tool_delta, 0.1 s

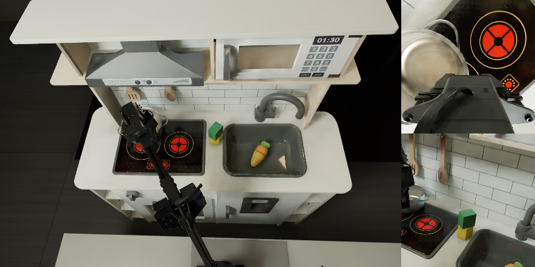R -189 681 383, 13 99 8, 67 -2 -74, 32. Camera 797, -6 87 49, 100 7 0

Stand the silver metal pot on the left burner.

R502501510502500501499
